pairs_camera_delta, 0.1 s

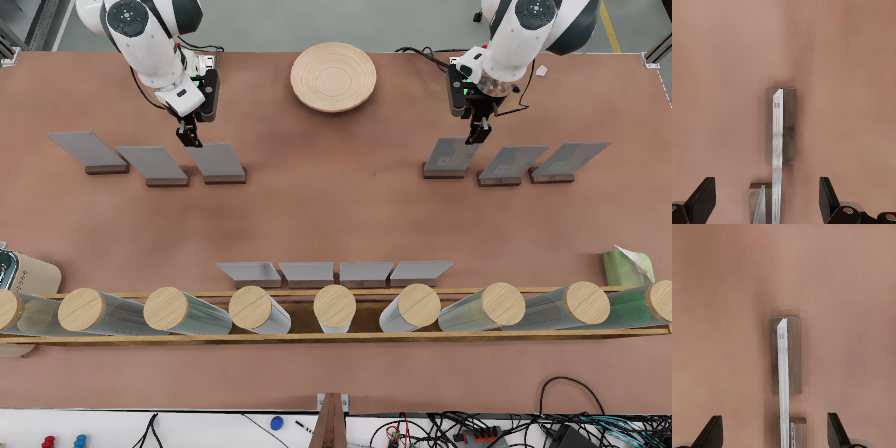R -357 -237 953, 0 35 94, 2 94 -35, 75. L 345 -247 957, -1 35 94, -1 -94 35, 76. Camera 1046, 0 -35 -94

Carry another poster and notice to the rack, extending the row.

R: position x=+0 y=+14 z=+30 rotation rx=-0.1 ry=-0.1 rz=+0.1 grip=+1 | L: position x=+3 y=+9 z=+32 rotation rx=-0.1 ry=+0.3 rz=-0.1 grip=-1
